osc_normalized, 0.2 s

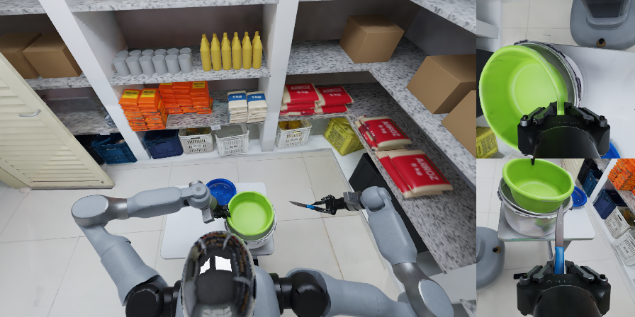R 385 -423 210, 29 60 -75, 96 -19 23, 20. L 368 -1 191, 7 -39 -92, -13 91 -39, 13. Camera -75 -36 1205, 63 -2 -78, -6 -100 -2

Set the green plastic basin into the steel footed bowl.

[0.000, 0.000, 0.000, 0.000, 0.000, 0.000, 1.00, 0.000, 0.001, -0.048, 0.000, 0.000, 0.000, 1.00]
